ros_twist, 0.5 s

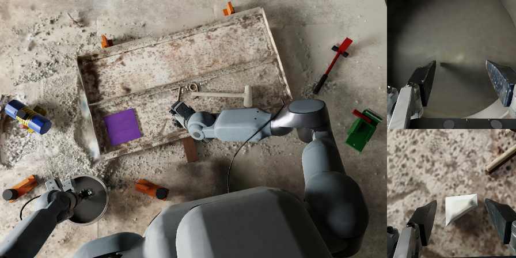R 423 47 48, 38 23 -90, 56 -83 3, 59. L 161 490 57, 4 -3 -100, 30 -95 4, 58. Camera 140 43 1331, 16 -3 -99, -21 -98 0

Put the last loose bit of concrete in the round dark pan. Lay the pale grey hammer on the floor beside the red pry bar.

right_twist: {linear: {x: -0.021, y: -0.017, z: 0.051}, angular: {x: -0.01, y: 0.00, z: 0.00}}
right_gripper: {position: 0.060}
left_twist: {linear: {x: 0.034, y: -0.002, z: 0.046}, angular: {x: 0.00, y: 0.00, z: 0.00}}
left_gripper: {position: 0.060}
